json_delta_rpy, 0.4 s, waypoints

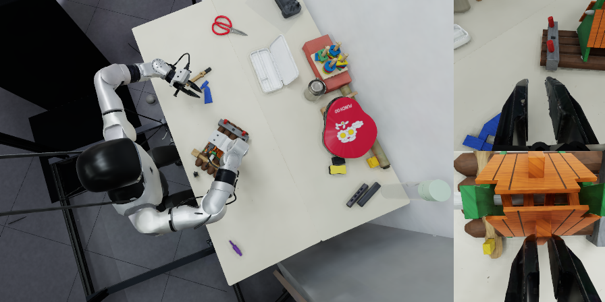R 309 2 103, -14 21 -97, 82 57 1, 9. L 286 252 122, 60 -70 -37, -76 -65 0, 16. Camera 240 -160 1040, 7 17 -98, 93 -37 0

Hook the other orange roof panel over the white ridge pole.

{"right": {"position": {"x": -0.8, "y": -0.8, "z": -1.8}, "rotation": {"roll": 0.0, "pitch": 0.3, "yaw": -0.1}, "grip": 0.30}, "left": {"position": {"x": -0.1, "y": -0.3, "z": -0.1}, "rotation": {"roll": 0.1, "pitch": 0.0, "yaw": -0.1}, "grip": 0.21}}
